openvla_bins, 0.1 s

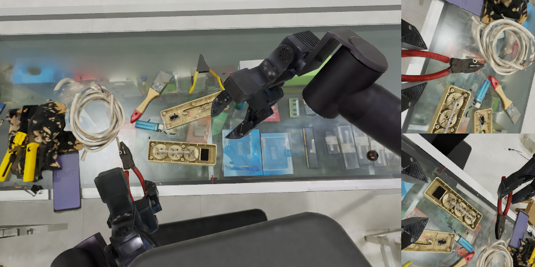R 52 -21 766, -48 50 73, -56 -81 19, 52. L -150 132 782, -16 -26 95, 95 -32 7, 49. Camera 867, 0 -22 -97

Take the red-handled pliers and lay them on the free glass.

128 128 128 128 128 128 133 133 124 126 128 132 142 83
